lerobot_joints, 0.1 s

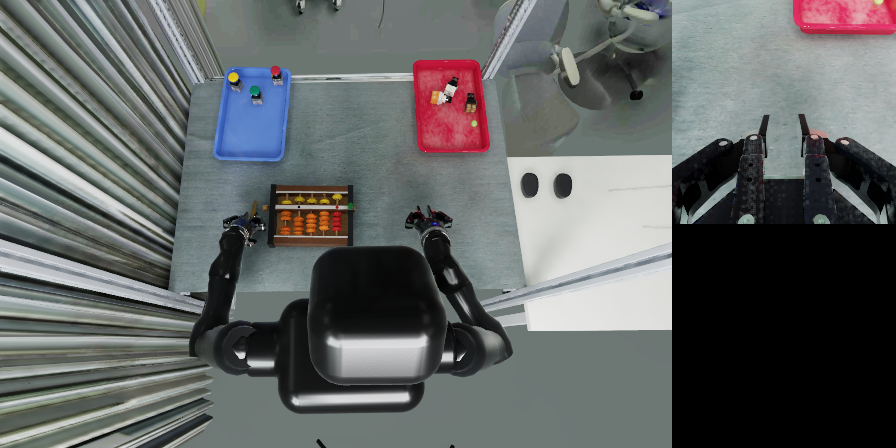R joints 0 -25 22 -117 68 30 57, 402 -233 118, 74 1 -67, 2 -100 0, 29. L joints -1 24 -10 -94 119 -4 49, 408 315 35, 63 -5 -77, -8 -100 0, 29. Camera 8 14 1247, 30 2 -96, 1 -100 -2
{"right_j1.pos": -0.1, "right_j2.pos": -25.0, "right_j3.pos": 21.5, "right_j4.pos": -117.0, "right_j5.pos": 68.5, "right_j6.pos": 29.8, "right_j7.pos": 56.6, "right_grip.pos": 32, "left_j1.pos": -1.2, "left_j2.pos": 24.3, "left_j3.pos": -10.2, "left_j4.pos": -93.9, "left_j5.pos": 118.8, "left_j6.pos": -4.5, "left_j7.pos": 48.9, "left_grip.pos": 33}

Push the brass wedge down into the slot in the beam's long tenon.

{"right_j1.pos": -0.1, "right_j2.pos": -25.0, "right_j3.pos": 21.5, "right_j4.pos": -117.0, "right_j5.pos": 68.5, "right_j6.pos": 29.8, "right_j7.pos": 56.6, "right_grip.pos": 33, "left_j1.pos": -1.6, "left_j2.pos": 24.0, "left_j3.pos": -10.6, "left_j4.pos": -91.7, "left_j5.pos": 118.7, "left_j6.pos": -3.7, "left_j7.pos": 47.4, "left_grip.pos": 33}
